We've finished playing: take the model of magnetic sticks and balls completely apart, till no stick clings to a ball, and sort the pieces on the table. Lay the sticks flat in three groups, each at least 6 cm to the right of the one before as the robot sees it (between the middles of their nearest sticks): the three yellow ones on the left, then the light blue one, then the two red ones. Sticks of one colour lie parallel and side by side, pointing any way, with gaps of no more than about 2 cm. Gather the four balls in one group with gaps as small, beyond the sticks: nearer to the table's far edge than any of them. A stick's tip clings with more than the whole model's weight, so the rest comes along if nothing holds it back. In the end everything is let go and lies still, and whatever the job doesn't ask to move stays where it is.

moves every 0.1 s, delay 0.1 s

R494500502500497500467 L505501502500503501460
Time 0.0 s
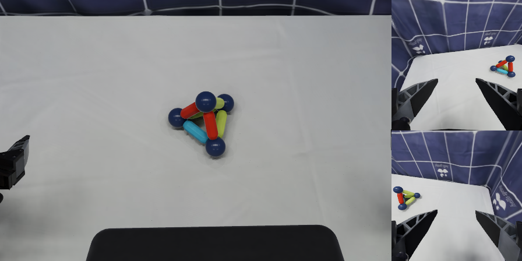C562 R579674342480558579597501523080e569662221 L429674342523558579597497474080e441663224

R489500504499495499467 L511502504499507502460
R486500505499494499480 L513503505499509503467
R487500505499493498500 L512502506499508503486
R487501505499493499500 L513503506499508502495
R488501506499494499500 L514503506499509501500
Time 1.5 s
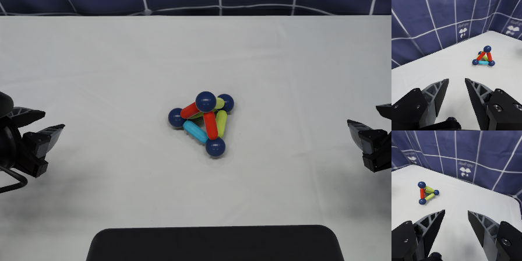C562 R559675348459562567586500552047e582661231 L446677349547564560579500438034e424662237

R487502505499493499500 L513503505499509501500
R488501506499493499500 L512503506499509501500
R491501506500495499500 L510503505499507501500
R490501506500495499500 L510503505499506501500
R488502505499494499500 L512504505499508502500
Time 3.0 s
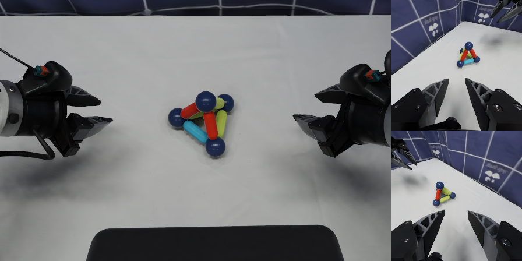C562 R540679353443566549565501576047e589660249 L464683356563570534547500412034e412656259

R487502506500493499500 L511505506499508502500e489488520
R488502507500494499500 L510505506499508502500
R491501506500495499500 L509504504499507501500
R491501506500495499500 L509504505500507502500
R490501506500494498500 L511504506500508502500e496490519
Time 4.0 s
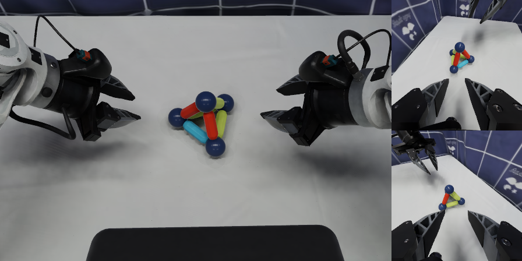C562 R527681357436568535548500588047e589659263 L475688360565575514521500402034e410649277

R487503506500494499500 L512505506500508502500e500489520
R487502507500494499500 L509506506500508503500
R490502506500495499500 L508504505500506502500
R490501506500495499500 L509504504500506501500
R490502505500495499500 L509504504500507501500e503490516
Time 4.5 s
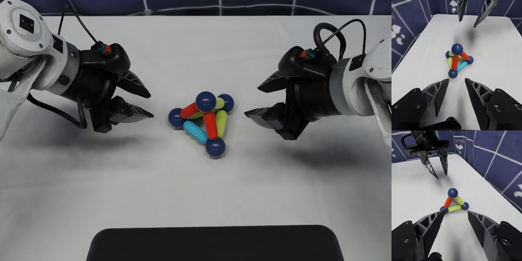C562 R521683359434570527538500592047e587658270 L480690362564576505508500400034e412646285

R490502506500495500500 L509505505500507501500e502488517
R491502505500496500500 L506505505500506502500
R491502505500496499500 L507504504500505502500
R492501504500496499500e503494511 L507503503500505502500
R494500504e505493509 L505502503500503501500e501491510
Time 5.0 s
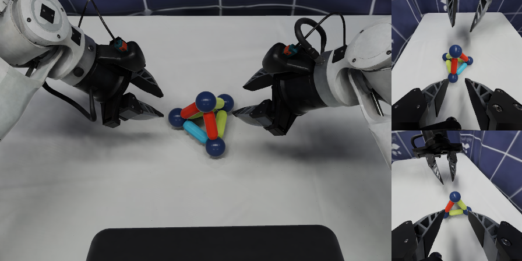C562 R515685360432570521531501595047e586657275 L484693364563578498497500400034e415643291

R498501504501498499500 L504502503500503501500e499490509
R497502503500497499500 L502503503501504502500
R496502503 L503503503500503501500
R496501503500498500500 L504502502500503500500
R496501502500497500500 L504502502500503501500e500492508
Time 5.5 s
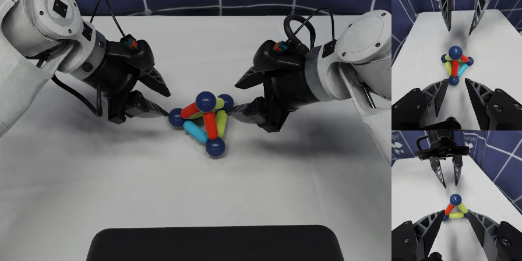C562 R514685361432571519527500596047e586655279 L486694365562578495492500400034e416640295

R496501503 L504502502e500490508
R496501503500498499500 L501503503501503501500
R495502502e503495507 L501503502500503501500
R495501503500498500500e503494507 L503502502500503501500
R499501504501498499500 L504501502
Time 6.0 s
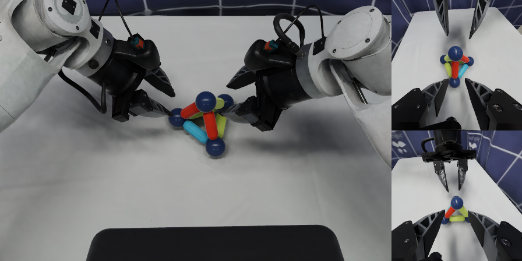C562 R511686362432571516523501597047e586654281 L488695366561579492487500401034e417637299

R498501503501498499500 L504502502500502501500e502492508
R497502502500498499500 L504503502500503501500e502490509
R496502502500498500500 L502502503501503501500
R497500502 L501501502
hold
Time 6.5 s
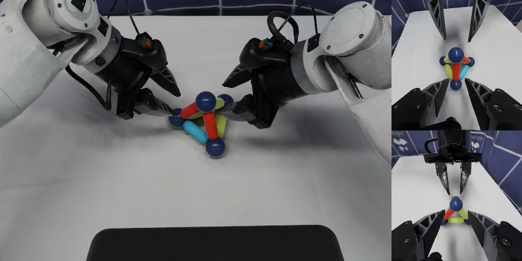C562 R509687363432572514520500598047e585653283 L490696366560580490483500401034e419635301

hold
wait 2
R495504502 L505503500500501500500
R490507503 L510506499
R487507503 L512508498
R487506503 L511508497499501500500
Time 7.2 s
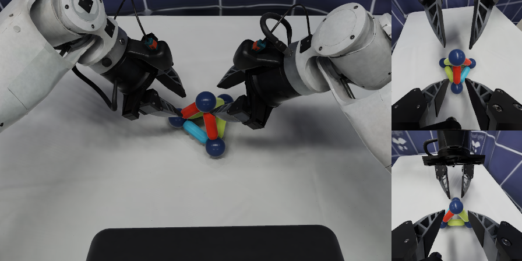C562 R506689363432572514520500598047e583654284 L493697367560580490482501402034e421636302

R491504503 L507507497
R492504503 L506506497e502496504
R492505503 L507507497500501501500e502496504
R491505502 L506507498
R494502502500500500474 L504503499500501500474
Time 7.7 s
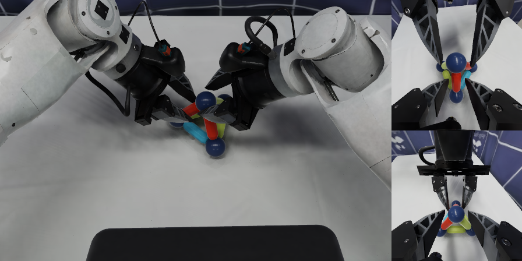C562 R502692364432572514520500598047e580655285 L497701365559580488481500402034e423635304

R498500502500500500474 L501501500500500500474
R500500501500500500486 L499500500500500500486
R500500501500500500488 L500500500500500500491
R500500500500500500488 L500500499500500500491
R500500500500500500488 L500500499500500500491
R504498500
R506496499
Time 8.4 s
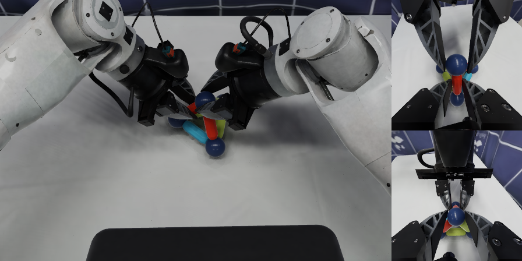C562 R501692364432572513520500598034e580655286 L498701365559580488480500402018e423636304

R506496499
R507497499 L498501500499500499490
R508498499 L497501500499500498490
R508499498 L498499501499500497490
R506498498 L499499501499500496490
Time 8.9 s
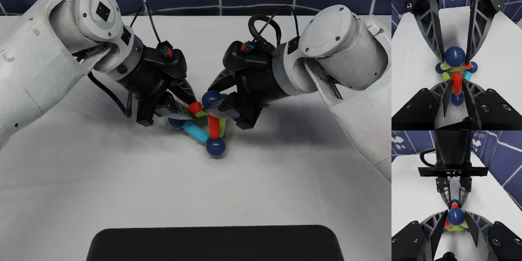C562 R505691364432572514520500598034e581654285 L497701365561578487480500402018e423636304

R505498498 L499499501499500497490
R504499498 L500500500499500498490e496495501
R504499498 L500499500500500497490e496495501
R505499498 L497499501500500497490
R505499498 L498499501499500497490
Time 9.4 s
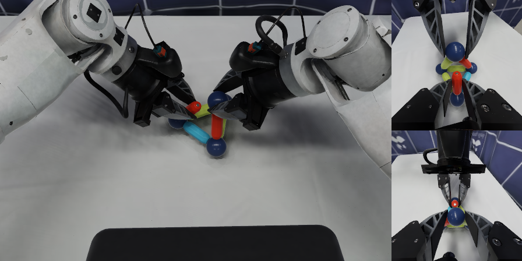C562 R507691364432572514520500598034e583654284 L497700365565575487480500402018e422635304

R505500498 L499499500499500497490
R505500498e508496499 L501499500499500496490
R505500498e509496499 L500499500499500496490
R507499499 L500499501499500497490
R506499499 L500499501500500497490
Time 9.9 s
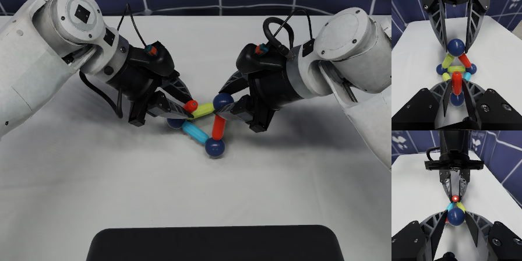C562 R509691363432572514520500598034e585653284 L496700366569571486480500402018e422636303

R503499499
R502499499
Le498496502
Le498496502
hold
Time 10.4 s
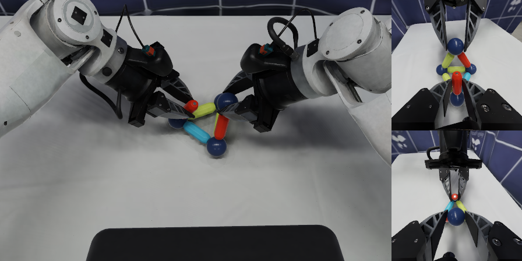C562 R510691363432572514520500598034e586652283 L497700365570570486480500402018e422635303

hold
hold
hold
hold
R505502499 L499499500499500496490
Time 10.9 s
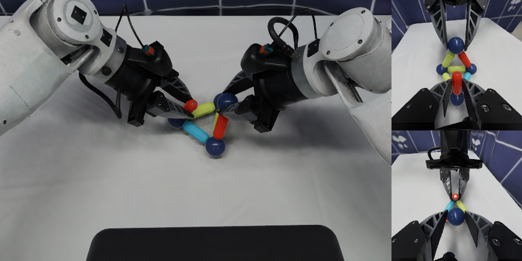C562 R510691363432572514520500598034e587652283 L496700366570570486480500402018e422635303

R511504497 L498498500498500493490
R515506496 L498500500498500493490
R515506496 L500500500498500492490
R509504498 L500500499498500495490
R508506498 L499501499498499496490
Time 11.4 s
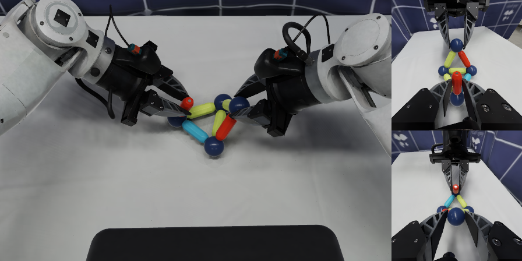C562 R516692362432572514520500598034e589652281 L495699366578561484480500402018e423636303

R510508498 L500499499498500493490
R513511497 L499500499498500492490
R514512497 L499500500498500493490
R510509498 L500500500498500495490e503497504
R508510499 L500500500498499495490e504497504
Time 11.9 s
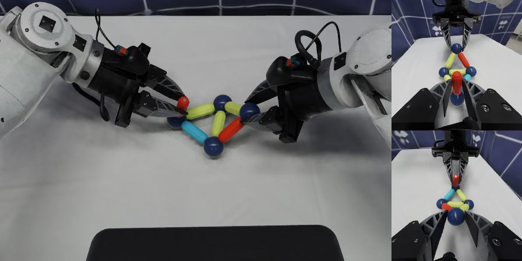C562 R520696361432572513519500598034e591652278 L495698366585550483480500402018e426637304

R507511499 L498501501499500496490
R509512499 L498500500499500495490
R508511499 L500500500499500495490
R507510499 L500500500498500496490
R506510500 L500501500498500497490
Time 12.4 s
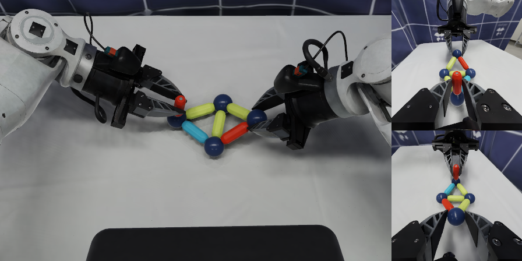C562 R523700360431572513519500598034e591652277 L493698366588543482480500402018e428637305

R505509500
R504509500 L500500500500500498490
R503509500
R503508500 L500500500499500498490
R502508500 Le503496504
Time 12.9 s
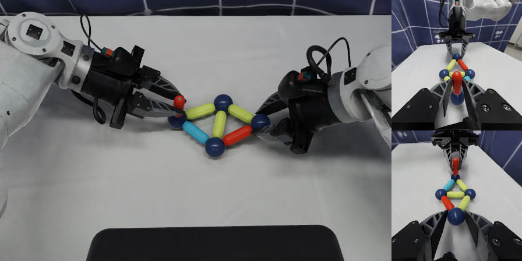C562 R525704360431571514519500598034e591653276 L493698366590540482480500402018e431637306

R502508500 Le502495504
R501508499
R500508499
R500508499
R501508500
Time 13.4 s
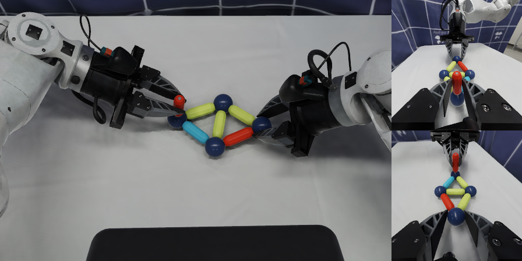C562 R525706360431571514520500598034e591653276 L493698366590540481480500402018e431636307

R501508500
R500506500
R500506500
R500507499
R499508499
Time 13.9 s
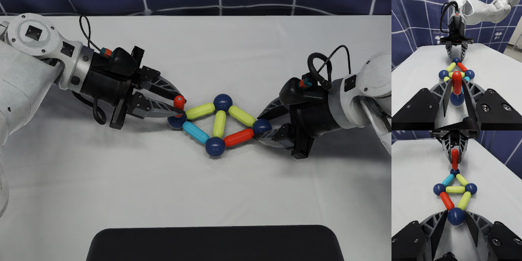C562 R526708360431571514520500598034e591654276 L493698366590540481480500402018e431636307

R499506499
R499503499 Le499496503
R499502500 Le499496503
R499502500
hold
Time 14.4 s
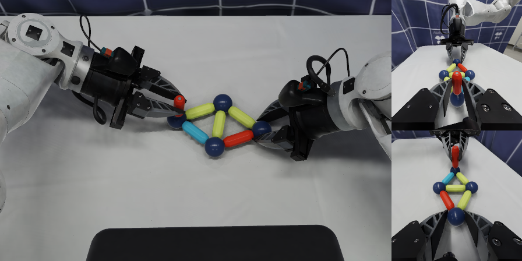C562 R525709360432572514520500598034e590654276 L493698366590540481480500402018e431635308

hold
hold
hold
hold
hold
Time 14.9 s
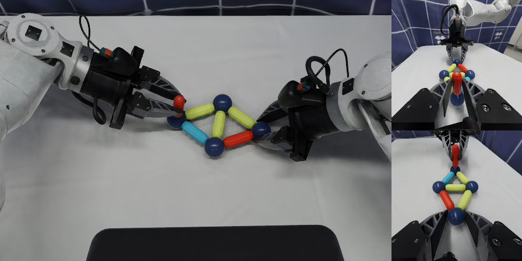C562 R525709360432572514520500598034e590654276 L493698366590540481480500402018e431635308

R500500500500500500514
R500500500500500500511
R500499500500500500508
hold
R501483500
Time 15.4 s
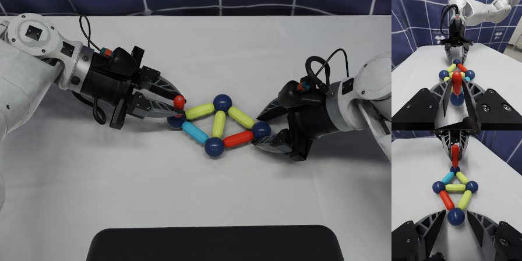C562 R525709360432572513520501598045e590654277 L493698366590540481480500402018e431635308

R502466499
R488471504501500499510
R474485507501499497510
R462491507500499498506
R473491507
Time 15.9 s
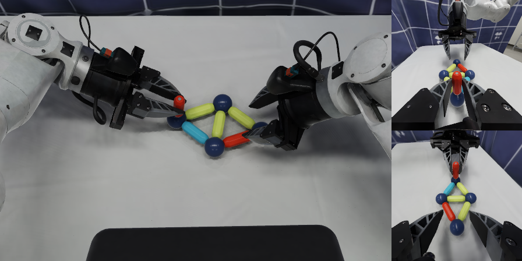C562 R516700361434574513520501598054e588653280 L493698366590540481480500402018e431635308

R473495506
R469499507500499499500
R463499507500499499500
R473497507
R478500505500499499500
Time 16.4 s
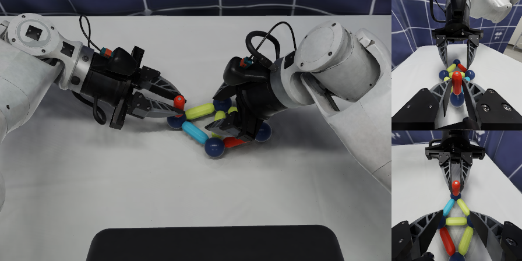C562 R503699364435575513519500598055e581654285 L493698366590540481480500402018e431635308

R482504505
R481503504
R485503503
R488502502
R491502502500500499500
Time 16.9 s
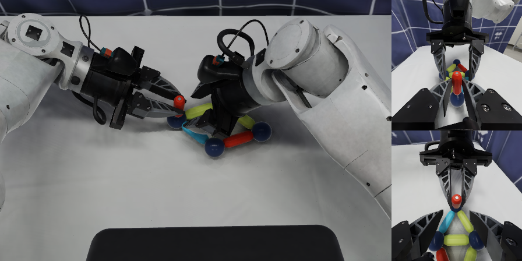C562 R496701365436576512519500598055e575655289 L493698366590540481480500402018e431635308

R493502502
R493501502
R495501502
R495501501
R495502501
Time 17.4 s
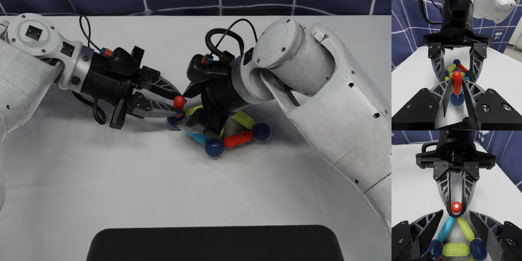C562 R493702366436576512519500598055e573655290 L493698366590540481480500402018e431635308

R495502501
R497501500
hold
hold
hold
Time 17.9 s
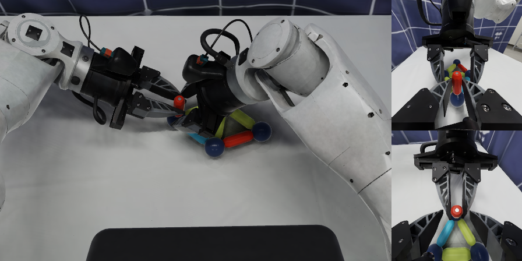C562 R491702366436576512519500598055e571655290 L493698366590540481480500402018e431635308

R499505500
R497509501
R496512500
R496511499
R496510499
R497510499
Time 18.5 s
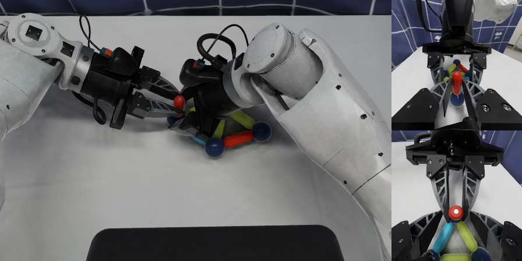C562 R490706367437576513519499598055e570655290 L493698366590540481480500402018e431635308

R497509499
R498508499
R498505499
R499503499499500500467
R500502499499500500467
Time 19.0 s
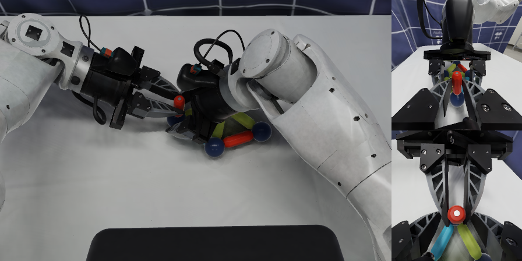C562 R489709367437576512519500598042e568656290 L493698366590540481480500402018e431635308

R500501499500500500480
R500500500500500500488
R500500500500500500488
R500501500500500500488
L500498500
L501496500
L501494500
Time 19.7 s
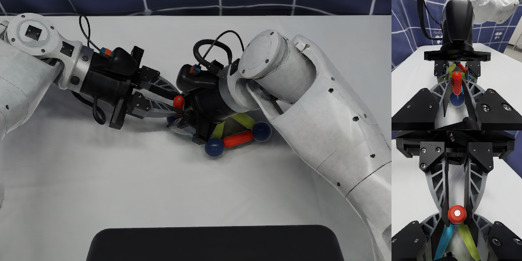C562 R489709366436576512519500598034e568656290 L493698366590540481480500402018e430635308

L502493500
L502493501e494492503
L501493501e495492503
L498496499
L500495500
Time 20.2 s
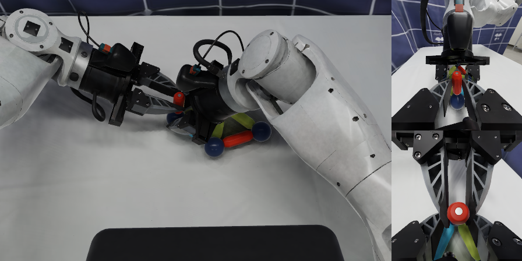C562 R489709366436576512519500598034e568656290 L493695366590540481480500402018e427633308

L500494501
L500494501
L500494501
L501496500
L501497501
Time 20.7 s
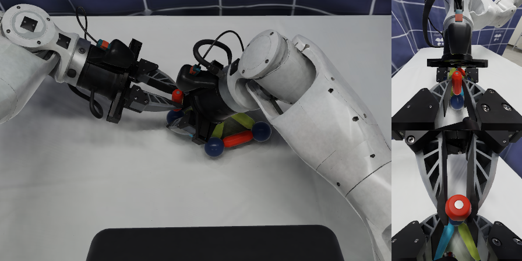C562 R489709366436576512519500598034e568656290 L493693366590540481480500402018e425632308

hold
hold
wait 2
R501500500500500499514 L497499495501501503490
R501500500500500499511 L494499489502502506490
R500499500500500500508 L492499486502503508490
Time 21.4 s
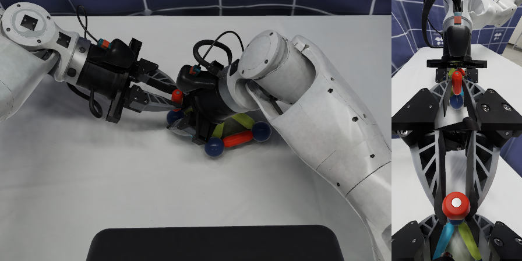C562 R489710366437577512519500598045e568656290 L491693365588544481479500402018e422630306

R500498500 L494498488502503507490
R500497500 L496498488503503507490
R499497500 L497500486503503509490
R499498500 L497499484503504509490
L498498485502504508490
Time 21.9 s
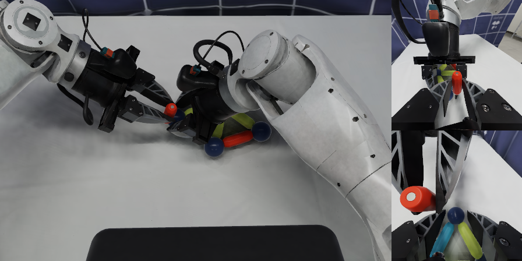C562 R489709366437577513519500598045e568656290 L489693358579558479474500403018e413625303

R501493499 L499500488502503507490
R504488499 L502500489503502506490
R506486500 L502500489502502506490
R507486501 L502500489502503506490
R506485501 L502501490503503506490
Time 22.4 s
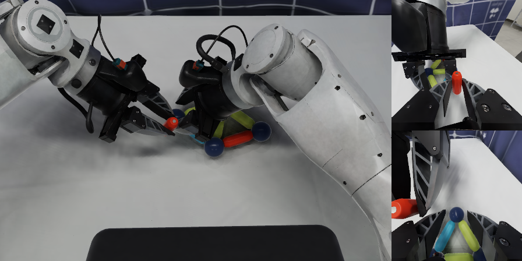C562 R491704366437577512519500598045e570655290 L489693353570568478470500404018e409622302

R505488501 L501500491502502505490
R509492501 L502500492501502504490
R513495501 L503501493502501504490
R516495502 L504501492502501505490
R515495502 L504501491502502505490
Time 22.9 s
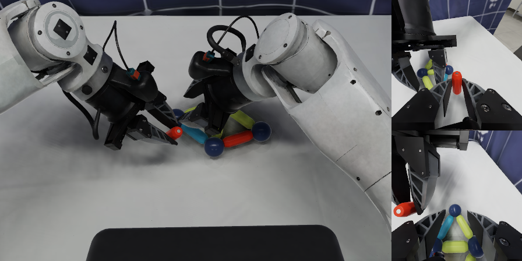C562 R495700366437577512519500598045e574654290 L491694349563575479468500405018e407620301

R515495502 L504501492502502504490
R515495502 L504501492501502504490
R515495502 L503501493501502504490
R514495502 L504500493502502504490
R514496502 L505501493502502504490
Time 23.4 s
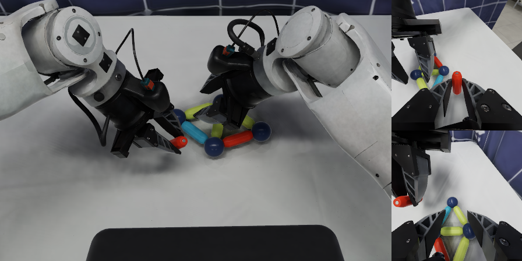C562 R502698367437577512519500598045e578653290 L492695346556580479466500406018e407618302

R515496503 L506501492502502504490
R516497503 L506501493502502504490
R516497503 L507501492502502504490
R516497502 L506501493502502504490
R516497502 L506501492502502504490
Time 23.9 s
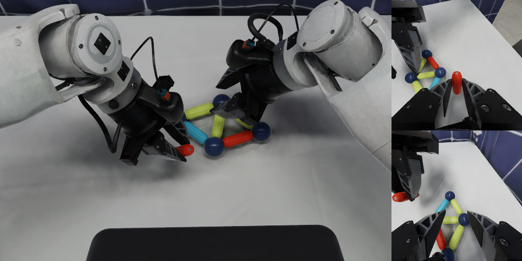C562 R509696368437576512519500598045e582651289 L494696343549585480463500407018e408617303

R516497502 L506501493502502504490
R516497502 L507501493502503504490
R516497502 L507501493502502504490
R516497503 L508502493502502505490
R517498503 L508502493503503505490
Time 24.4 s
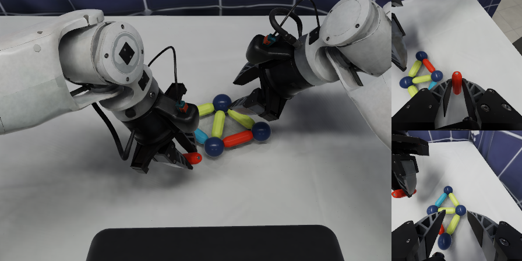C562 R516694369437576512519500598045e586649288 L497697340541589482461500408018e410617305

R517498503 L509501493503503505490
R517498502 L508501493502502505490
R516497502e511491501 L508502492502502505490
R514498502e511491501 L507502493502502504490
R511500503 L509502493503503505490
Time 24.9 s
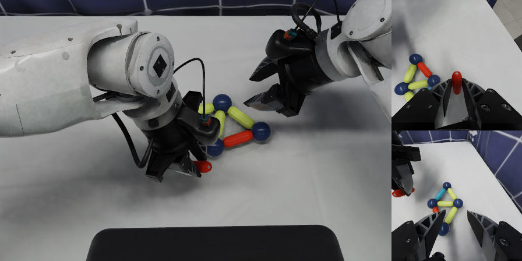C562 R523693370436576512519500598045e589647288 L500698337533593485458499409018e415616309

R505500502 L511502493504503507490
L514502491504504507490
L514503492504504507490e519503509
L510503494503503505490e514503506
L511503492502503505490
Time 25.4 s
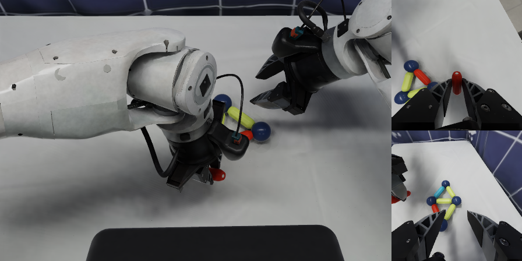C562 R524693370437576512519500598045e590646288 L506699335520597490454500411018e423615313

Re504495502 L511504492504503507490
Re505494502 L514504493505503507490
R502500501 L513504493504503507490
L509503495503502505490
L505507498502501503490
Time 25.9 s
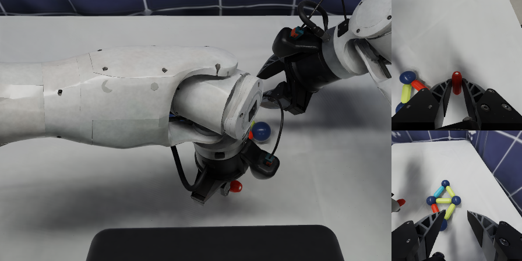C562 R524693371437577513519500598045e591645289 L511701332509600495451500413018e432615317

L502512499
L503515497500501502490
L503516496
L503514497501501501490
L501513498
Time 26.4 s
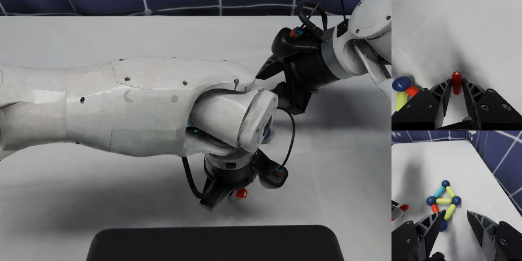C562 R524693370437577512519500598045e591645289 L513707332506600497450501414018e436617318

L501513497
L500510498
L500505498499500500514
Re504495501 L500501499499500500508
Re504495502 L501500498500501500505
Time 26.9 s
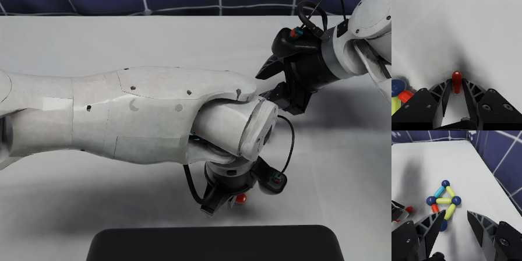C562 R523693370436576512519500598045e592644289 L513710332505600497450500413027e437619317

R503500501
L501496499
L500493499
L500491500
L499492501
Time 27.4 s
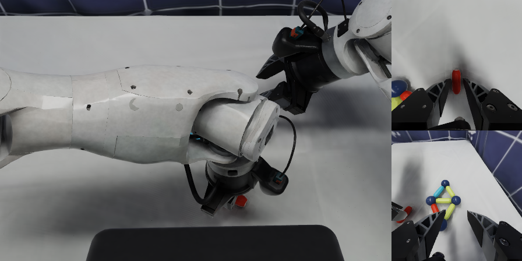C562 R524693370437577512519500598045e592644289 L513708331505600497449500414026e437618318

L499494501
L499495500
L500494500
L500494500
L500494501
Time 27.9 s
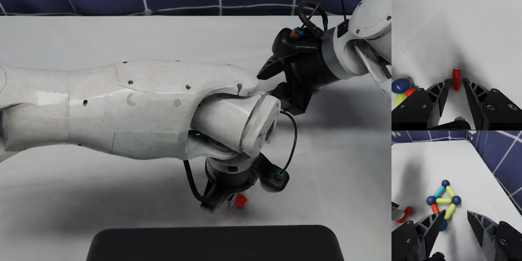C562 R524693370437577512519500598045e592643289 L513705331505600497449500414026e437617318

L499494500
L499494501
L499494500e500491502
L499494500e501491502
L499494501
